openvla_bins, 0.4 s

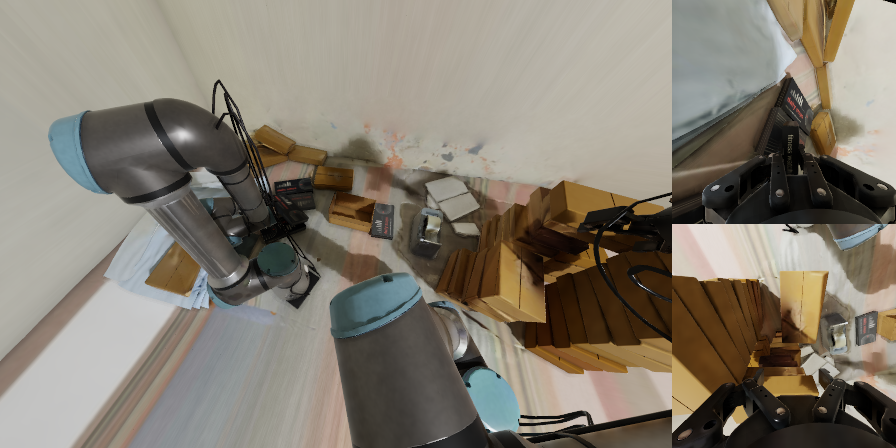R 586 28 407, 25 20 95, -85 -42 32, 87. L -301 -104 911, 52 -17 84, 47 -77 -44, 25. Camera 760, 0 -60 -80

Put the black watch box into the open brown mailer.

128 128 128 128 128 128 253 131 117 113 120 121 126 1
